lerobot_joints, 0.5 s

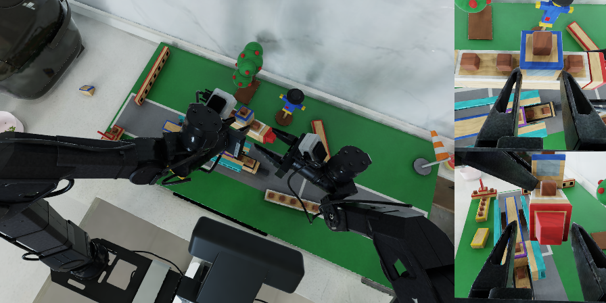R joints 28 113 -54 -64 46 -11, 391 0 205, 26 96 -4, 96 -27 -7, 48. L joints -46 94 -62 -15 26 -15, 393 69 233, 77 -34 -54, -25 -94 23, 31. Camera 179 19 740, 27 10 -96, 35 -94 0
{"right_j1.pos": 28.5, "right_j2.pos": 113.1, "right_j3.pos": -53.7, "right_j4.pos": -64.4, "right_j5.pos": 46.1, "right_j6.pos": -11.5, "right_grip.pos": 48, "left_j1.pos": -46.2, "left_j2.pos": 93.8, "left_j3.pos": -61.9, "left_j4.pos": -14.9, "left_j5.pos": 25.7, "left_j6.pos": -15.3, "left_grip.pos": 31}

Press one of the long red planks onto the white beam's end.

{"right_j1.pos": 23.6, "right_j2.pos": 108.0, "right_j3.pos": -45.6, "right_j4.pos": -66.3, "right_j5.pos": 48.7, "right_j6.pos": -11.8, "right_grip.pos": 49, "left_j1.pos": -46.2, "left_j2.pos": 93.8, "left_j3.pos": -61.9, "left_j4.pos": -14.9, "left_j5.pos": 26.0, "left_j6.pos": -15.2, "left_grip.pos": 0}
